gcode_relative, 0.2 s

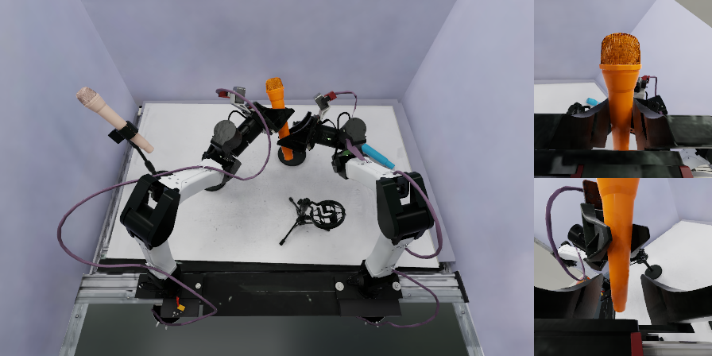R 370 -40 294, 19 97 15, 77 -5 -64, 73. L 423 -44 352, 66 -68 32, -66 -33 68, 34. Camera -156 9 966, 50 0 -87, 0 -100 0

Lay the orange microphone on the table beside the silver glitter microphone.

T1 G91 G1 X0.9 Y5.8 Z1.0 A0.0 B0.0 C0.0 S74.1
T2 G91 G1 X0.0 Y0.0 Z0.0 A0.0 B0.0 C0.0 S0.0
